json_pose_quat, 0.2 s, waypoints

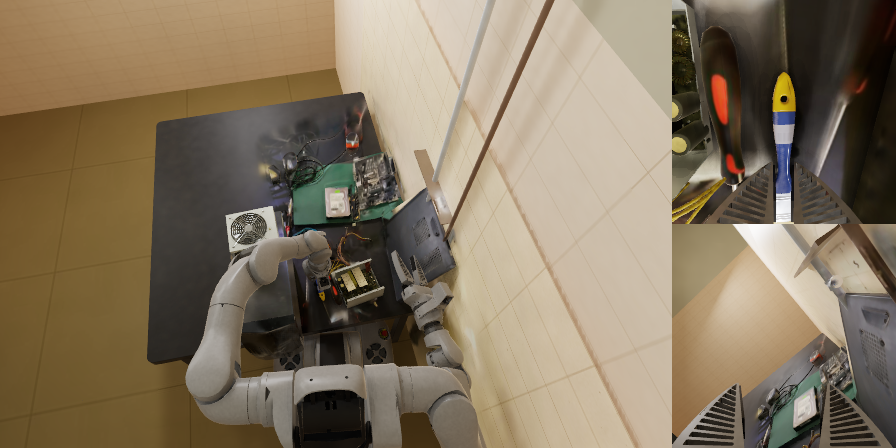R 447 -253 322, 98 19 -11, 7 -75 -65, 78. L 523 44 27, 11 7 -99, -25 97 4, 15. Camera -123 -19 1537, 51 -2 -86, -6 -100 -2
{"right": {"position": [0.447, -0.253, 0.322], "rotation": [0.293, -0.718, 0.195, -0.601], "gripper": 0.078}, "left": {"position": [0.523, 0.044, 0.027], "rotation": [0.061, -0.125, 0.990, 0.029], "gripper": 0.015}}

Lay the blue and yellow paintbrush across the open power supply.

{"left": {"position": [0.521, 0.045, 0.041], "rotation": [0.060, -0.129, 0.989, 0.028], "gripper": 0.009}}
